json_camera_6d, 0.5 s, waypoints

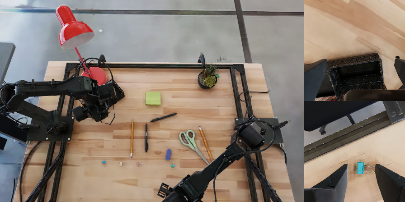R 102 428 902, -12 62 78, -92 -37 15, 31. L -243 48 985, 1 41 91, -87 45 -19, 79. Camera 1029, 0 -41 -91
{"right": {"position": [0.102, 0.428, 0.902], "rotation": [-0.383, 0.692, -0.612, -0.915, -0.372, 0.153], "gripper": 0.031}, "left": {"position": [-0.243, 0.048, 0.985], "rotation": [0.487, 0.795, -0.361, -0.873, 0.449, -0.190], "gripper": 0.079}}

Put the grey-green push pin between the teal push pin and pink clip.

{"right": {"position": [0.102, 0.433, 0.911], "rotation": [-0.452, 0.582, -0.676, -0.873, -0.444, 0.202], "gripper": 0.031}, "left": {"position": [-0.243, 0.049, 0.985], "rotation": [0.487, 0.796, -0.361, -0.873, 0.448, -0.191], "gripper": 0.080}}
